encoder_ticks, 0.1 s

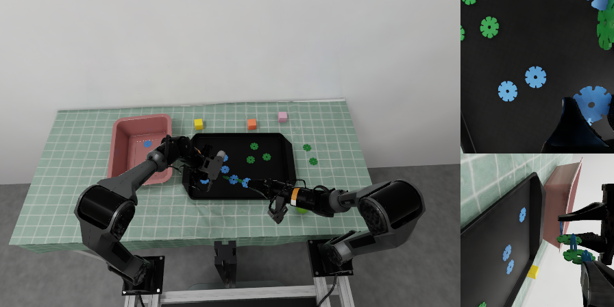R joints 19 89 -10 -46 -60 -88, 214 -67 146, 45 84 -30, 0 34 94, 1. L joints -29 98 -65 -24 47 101, 288 66 107, 7 -36 -93, -88 41 -23, 31. Camera -111 20 932, 49 -3 -87, -8 -100 -1
2270,3062,1939,1526,1366,1042,1,1719,3168,1312,1779,2580,3201,31

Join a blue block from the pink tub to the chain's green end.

2270,3062,1939,1526,1366,1042,0,1711,3171,1298,1780,2598,3198,25
